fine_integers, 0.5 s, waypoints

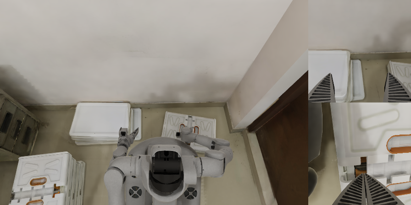R 385 -242 108, 12 -19 -97, 97 -17 16, 0. L 354 252 449, 79 -4 -61, -2 -100 3, 119. Camera -176 36 1725, 51 2 -86, 2 -100 -2
38536,-24192,10759,22396,18631,-432,0,35370,25169,44930,27871,-78,13681,11892

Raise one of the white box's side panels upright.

37547,-24299,7883,22431,18623,-437,0,35370,25169,44930,27871,-78,13681,11892
